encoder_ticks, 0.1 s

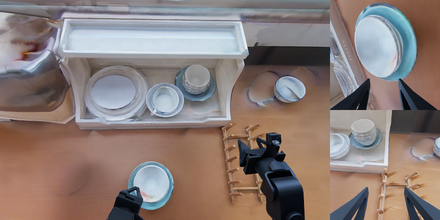R joints -7 24 18 -117 -18 -22 60, 440 -228 177, 82 5 -57, 7 -100 0, 57. L joints 7 -31 -28 125 -7 -67 -60, 308 129 102, 54 -22 -81, -75 30 -59, 44. Camera 306 69 782, 38 -7 -92, -5 -100 5
1969,2327,2249,719,1844,1800,2736,57,2131,1700,1728,3468,1968,1282,1364,44

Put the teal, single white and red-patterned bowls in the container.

1969,2327,2249,719,1844,1800,2736,58,2105,1694,1717,3500,1961,1283,1354,45
